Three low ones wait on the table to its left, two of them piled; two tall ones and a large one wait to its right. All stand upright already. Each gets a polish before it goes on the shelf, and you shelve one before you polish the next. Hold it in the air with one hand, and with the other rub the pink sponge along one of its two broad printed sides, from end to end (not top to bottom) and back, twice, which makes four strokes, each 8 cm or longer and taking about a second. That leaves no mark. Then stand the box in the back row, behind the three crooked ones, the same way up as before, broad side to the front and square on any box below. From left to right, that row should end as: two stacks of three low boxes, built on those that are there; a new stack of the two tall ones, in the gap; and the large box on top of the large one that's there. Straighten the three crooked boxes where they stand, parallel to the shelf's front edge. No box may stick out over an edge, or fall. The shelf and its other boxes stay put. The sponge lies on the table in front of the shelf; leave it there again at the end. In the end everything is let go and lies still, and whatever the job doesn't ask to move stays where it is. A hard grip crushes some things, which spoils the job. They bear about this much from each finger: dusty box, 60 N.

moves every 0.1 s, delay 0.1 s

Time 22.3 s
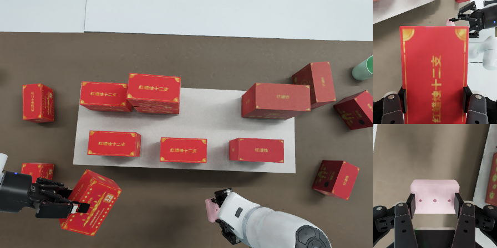C582 R521680216464593498489498599054e609579125 L447645225576560474553421470058e388580126

R438443525498519514490 L499511513502497500490
R440438522500520513490 L499511513502497500490
R442434519501520512490 L499511513502497500490
R443432517501521512490 L499510510
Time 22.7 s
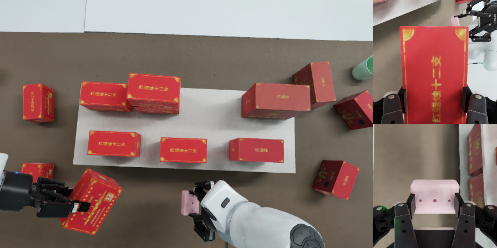C582 R502664223452588506511499599054e605578129 L447646226576560476553421469058e388580126

R445430516502522511490 L499507507
R444436517502522510490 L499504505
R444443519503522508490 L499502504
R449461523504520505490 L498500502
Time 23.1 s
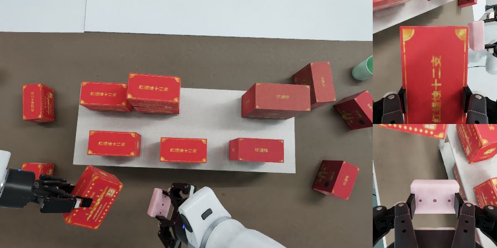C582 R483646225445581518534502594054e601578131 L447648228576560478554421470058e388580127

R452476525504517504490 L498498502
R461492525504512502490 L498497501
R469500524504508501490 L499497501
R480502521504504499490 L499497501
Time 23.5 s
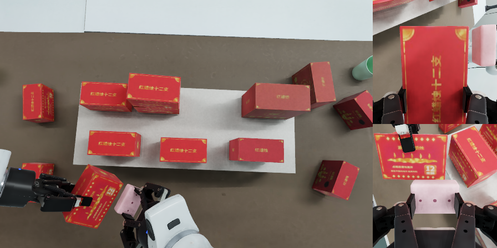C582 R468643229445579527548503588054e594579137 L447649228577560478553421470058e388580127

R487501518504502499490 L500498500
R493497515504501499490
R496495512504501499490
R500492510504500498490
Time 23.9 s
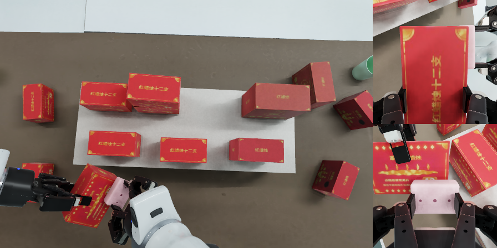C582 R463648232445579527549504587054e590580142 L447648228577560478554421470058e388580127

R503489508505500498490
R505488508505500498490
R505488507505500498490
R506488507504500498490
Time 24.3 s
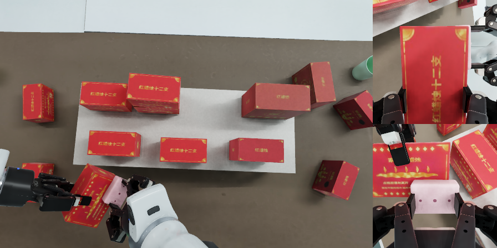C582 R462648232445579527549504587054e589580143 L446648228577560478554421470058e388580127

R506488507504500498490
R506490506504500499490
R505493503
R505496500
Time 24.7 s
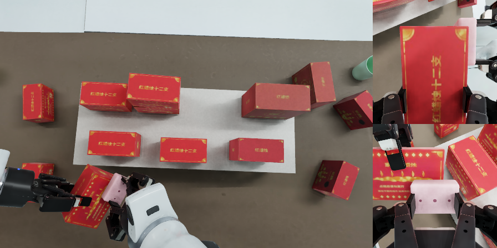C582 R463645235446578530549500587054e589580143 L447648228577560477553421470058e388580127

R504497498
R504498497
R504498497
R504500497
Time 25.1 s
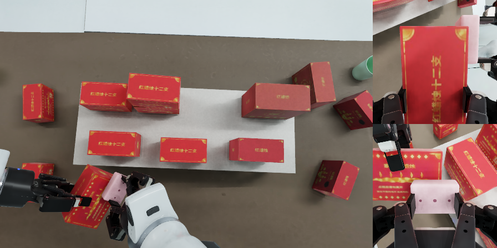C582 R463645235445578531549500587054e589580143 L447648228577560478553421470058e388580127

R504501498
R503503498
R503503498
R502502499
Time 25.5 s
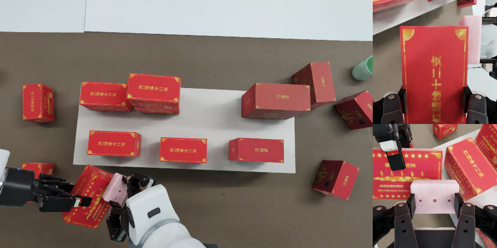C582 R464645234446578531549499587054e590580142 L447648228577560477553421470058e388580127

hold
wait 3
R497508506
R494516512
R491515508
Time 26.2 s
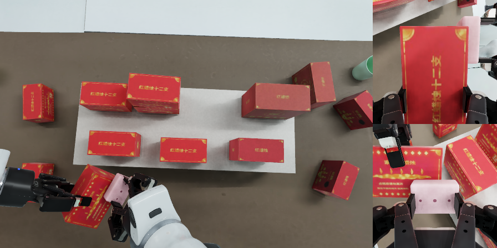C582 R465646234446579531549499587054e590580142 L447648228577560477553421470058e388580127

R488512503
R479508489
R472505475
R465504461
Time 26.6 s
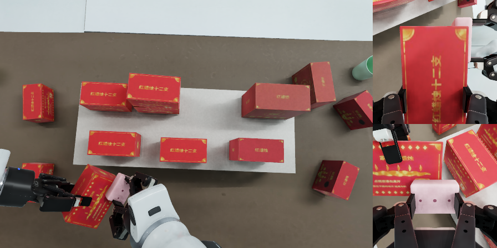C582 R463648232448579531550499587054e589580142 L447648228577560477553421470058e388580127

R462505451
R462506448 L500498500
R465506448 L500497500
R471507458 L500496500
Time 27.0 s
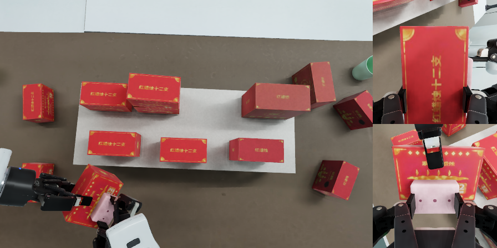C582 R454647219448579532550498587054e588580141 L447649228576560477554421470058e389580128

R476507467 L500496500
R486507486 L500497500
R494506500 L500498499
R504506518 L500499498
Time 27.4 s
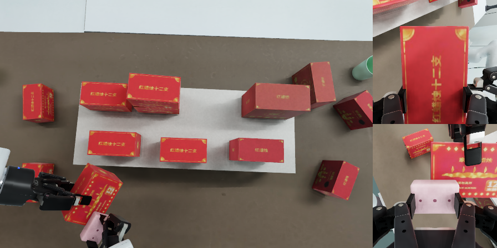C582 R451648212447579531550499587054e588580140 L446648229576561478554421469058e389580128

R511505531 L500500497
R519505545 L500501497
R525506555 L500501496
R527506558 L500501495
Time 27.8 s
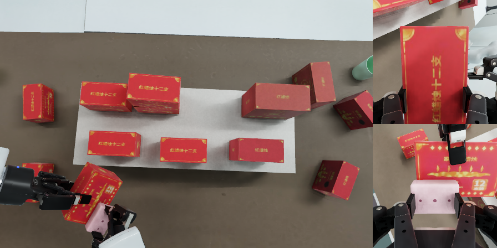C582 R456648221447579531550499587054e588580141 L446648229576561478554422469058e389580128

R525507555 L500501495
R517507543 L500501495
R509507531 L500501495
R497508512 L500501497
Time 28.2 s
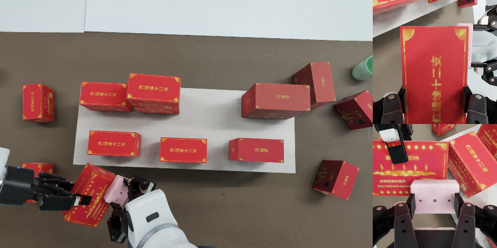C582 R465647235448579533551498586054e589580142 L447648228576560477553421470058e389580128

R489508499498498501490
R479507482498498501490
R472506470498498502490
R465506456 L499499502
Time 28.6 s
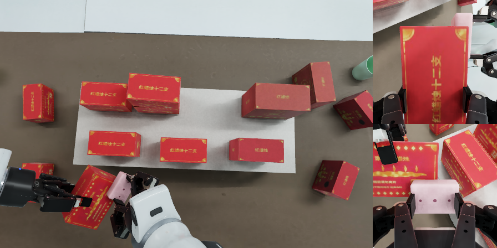C582 R464648233447579532551499586054e589580142 L447648227576560476553421470058e389580128

R461505448 L499498502
R462505446 L500497503
R463506446 L501497503
R470507458 L501497502
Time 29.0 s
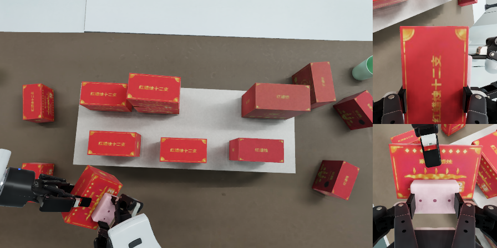C582 R455648219447579532551499586054e588580140 L446648227576560477553421470058e389580127

R476507468 L501498502
R486507486 L501499502
R493507499 L502500501
R503507517 L502502501
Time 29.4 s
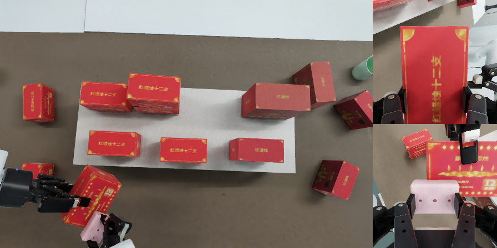C582 R451648212447579532550499586054e588580139 L446647228577560478553421469058e388580127

R510507530 L501502501
R518506544 L501502499
R523505554 L501501497
R524505557 L501501496
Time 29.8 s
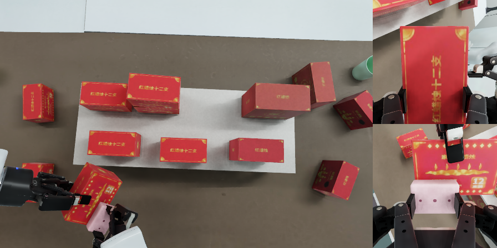C582 R456648221447579531550499586054e589580140 L446648229577561479554422469058e388580127

R523506555 L501501496
R515506543 L501501496
R508506532 L500501497
R505497514
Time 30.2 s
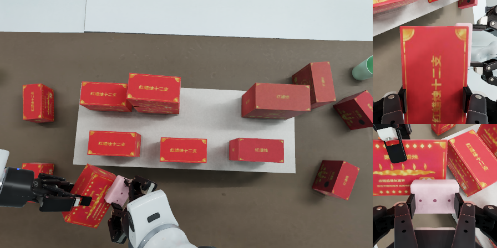C582 R465648235448579533551498586054e590580142 L447648228576560478554421470058e388580127

R505487501499497501490
R507476487499497501490 L497493505
R510466478499497501490 L496484508501500501490
R508462466 L492468517507505508490
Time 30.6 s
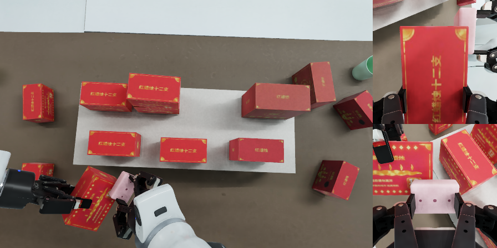C582 R468644234448579532551498586054e592579139 L447647227576560476553421470058e388580127

R504463456499498502490 L489454525512510514490
R498472456499498502490 L489451537517515520490
R495482459498499502490 L490454548519518523490
R494492473498499502490 L494471563520521523490
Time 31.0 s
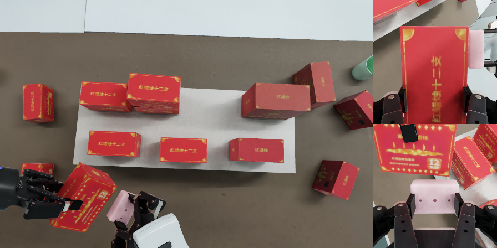C582 R469633223448579533550497587054e596578131 L445631231566572478557433452058e390580130

R495498486498499502490 L497487575519523523490
R495501494498499502490 L499502586520527522490
R495501497498499502490 L499509591520529521490
R494500497498499502490 L496511593520531519490
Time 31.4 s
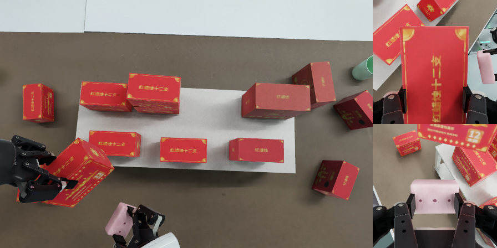C582 R469633220448579532550497587054e598578128 L446626248546587482553456427058e397580144

R494499497498499503490 L492509591520532518490
R494499497498499503490 L489507589520533516490
R495499499 L487506587520534514490
R496500500 L489512580518534512490
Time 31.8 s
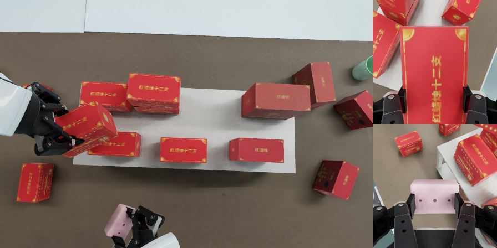C582 R469633219447579531550500586054e598578128 L447627271531594488530479407058e406584163

R497500502 L489520575517533511490
R497501502 L492527560513527509490
R498501502 L495531549510521508490
R498501502 L497529537508514506490
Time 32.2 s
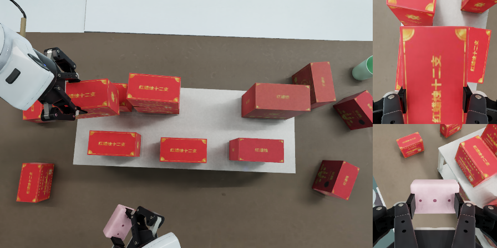C582 R468633219446578531550500587054e598578129 L448633285522597493503492400058e412590175

R498501501 L496525529506508505490
R498501501 L494519522505505504490
L492516519505503504490
L490513517504503504490
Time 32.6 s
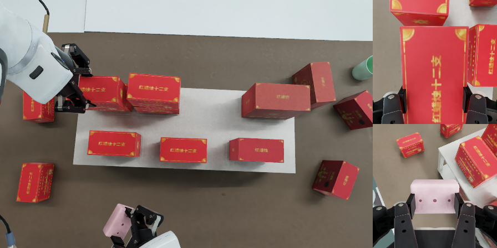C582 R468633219446578531549500587054e598578129 L451638289521597493498494400058e413592178

L489512516504502504490
L488512515504502504490
L488512515504502504490
L488511514504502504490
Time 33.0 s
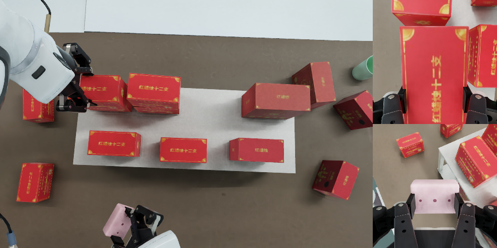C582 R468633219446578531549500587054e598578129 L451638289521598494498494400058e414593178

L489511514503502504490
L491509511502502503490
L494507508
L496503506
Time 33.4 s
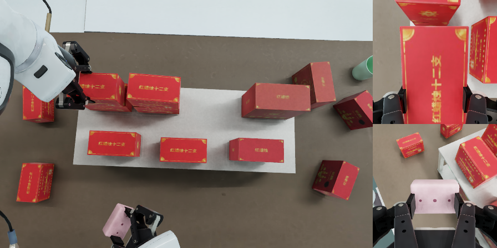C582 R468633219446578531549500587054e598578129 L448641292518598496496497400058e414593179

L498500503
L500498501
L501497500
L501497500
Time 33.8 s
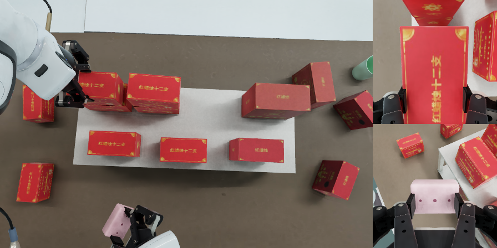C582 R468633219446578531549500587054e598578129 L448642292518598496496497400058e414593180

L500497500
L500498500
hold
hold
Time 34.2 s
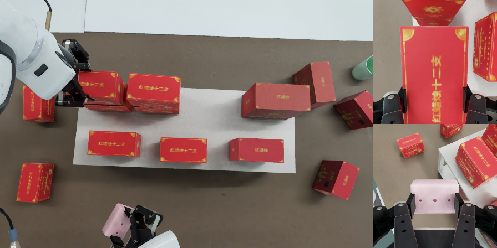C582 R468633219446578531549500587054e598578129 L448641293518598497495497400058e414593180

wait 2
L503501499
L507502499
L507504499
L507505499
L505505500
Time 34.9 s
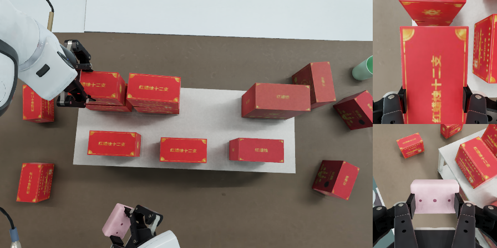C582 R468633219446578531549500587054e598578129 L449641292518598496495497400058e414593180

L503505500
L503503500500499500531
L503502500501499500531
L503501500501499500531
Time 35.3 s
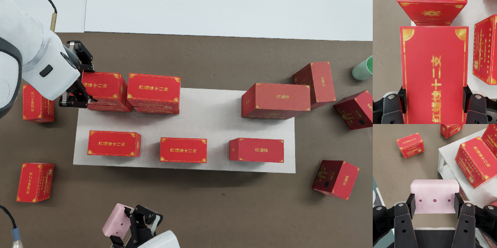C582 R468633219446578531549500587054e598578129 L449642293518598496495497400065e414594180

L503500500501499500523
L502492499500499500511
L501483498
L498468495500498500500
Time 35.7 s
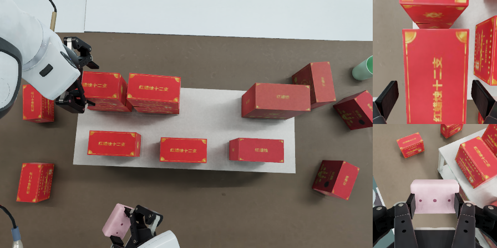C582 R468633219446578531549500587054e598578129 L450640293518598497495498400088e414594180

L494457492499497500500
L485458486498493500500
L479463482497489500500
L469481472495483501500
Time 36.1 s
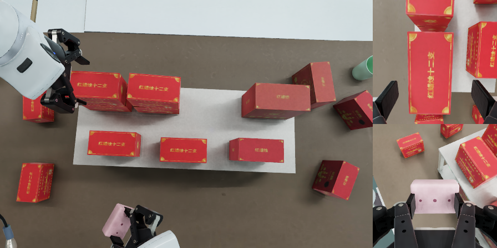C582 R468633219446578531549500587054e598578129 L447627291518598499500498400088e413593179

L461494462494478501500
L453513449492473502500
L447528437491469502500
L446541432490467503500
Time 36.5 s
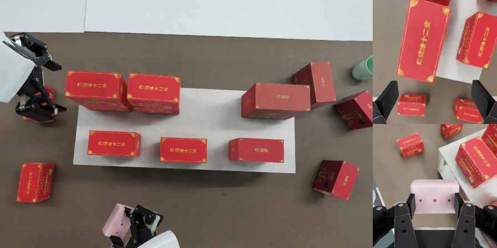C582 R468633219446578531549500587054e598578129 L434626283514599497527494404088e408588171

L447550428490467504500
L450556428489468505500
L452559430488468506500
L453560433487468508500
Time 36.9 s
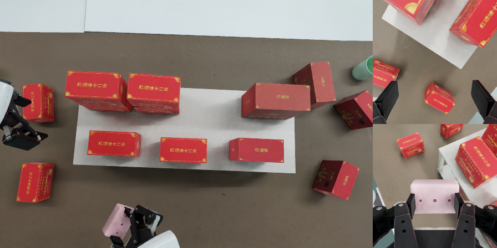C582 R468633219446578531549500587054e598578129 L418639267508599490559487420088e402582156

L452561436487469509500
L453561439486470510500
L455562441485470511500
L457562444484471512500
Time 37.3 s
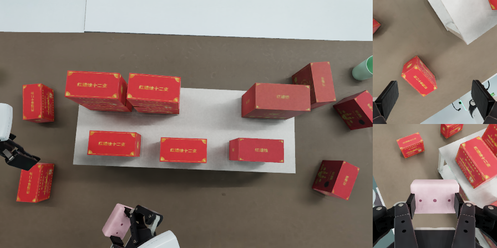C582 R468633219446578531549500587054e598578129 L402656251501597476583485445088e398580149

L459562447483472513500
L461562450481473514500
L462563454480474514500
L466562462480477513500
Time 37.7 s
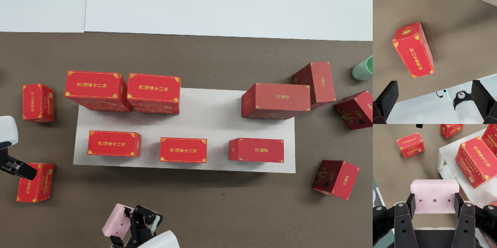C582 R468633219446578531549500587054e598578129 L390673238497591459596492473088e398580151

L470560468481480512500
L477552477485486508500
L483544483489491505500
L489534489494495503500
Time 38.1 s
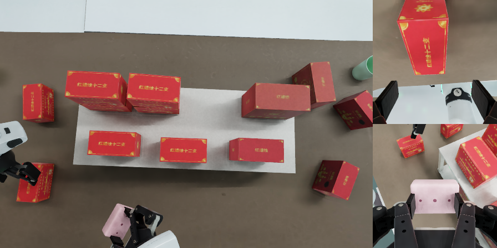C582 R468633219446578531549500587054e598578129 L382688231496583445600499490088e399583160

L493527492497497501500
L496521494
L497519494
L498515493
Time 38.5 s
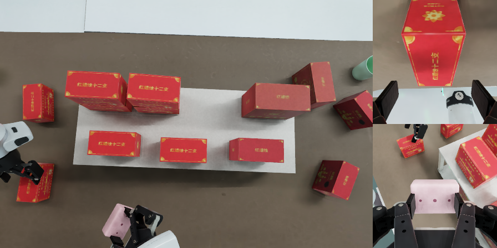C582 R468633219446578531549500587054e598578129 L380694231495582443600500491088e399584164

L499512493
L499509492
L500508492
L500508492
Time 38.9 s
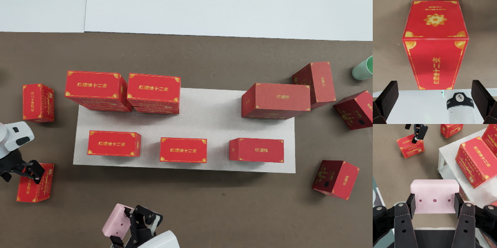C582 R468633219446578531549500587054e598578129 L380695231495582443600500491088e399584165

L500508492
L500507493
L501505495
L502502498
L503500500
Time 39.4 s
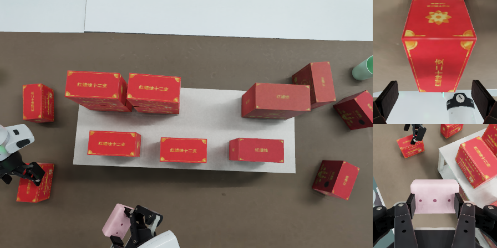C582 R468633219446578531549500587054e598578129 L379697229496582442600500492088e399584165

L503499501
L503499501
L503499501
L503499501
L503499501
L502499501
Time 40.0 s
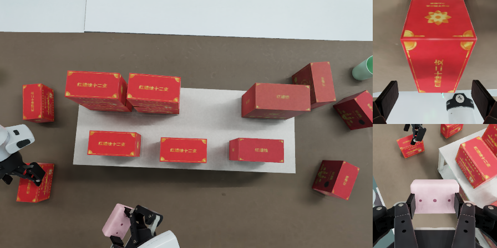C582 R468633219446578531549500587054e598578129 L380697229496582442600500493088e399584165

L502499500
L501499500
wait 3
L500510500
L500522500
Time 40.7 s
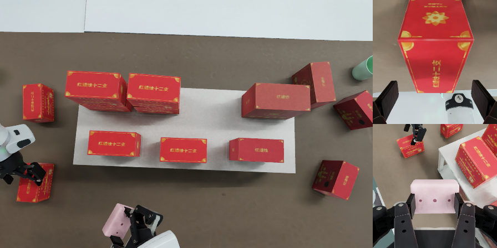C582 R468633219446578531549500587054e598578129 L380697230496582443600499493088e399584165

L499531500
L499537498
L498532498
L498526499
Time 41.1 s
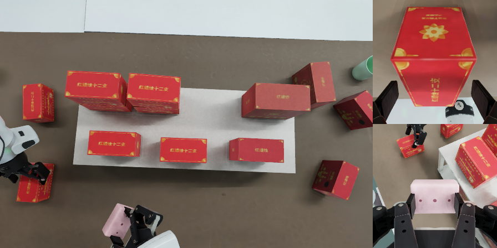C582 R468633219446578531549500587054e598578129 L380705229497583444600499493088e400585167

L498516500498500501489
L498509500499500500489
L498504500499500500460
L498502500499500500460
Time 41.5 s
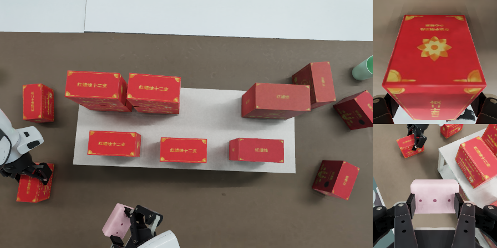C582 R468633219446578531549500587054e598578129 L380707229496582443600500493076e400586169

L498502500499500500460
L498502500499500500460
L499494499499500500460
L500486499499500500460
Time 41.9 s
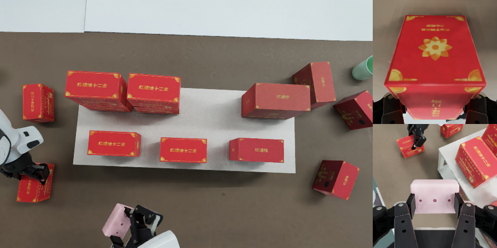C582 R468633219446578531549500587054e598578129 L380707230496582443600500493058e400586169

L506467498497501496460
L511449496495503492490
L525431494492507485490
L535422492490511479490
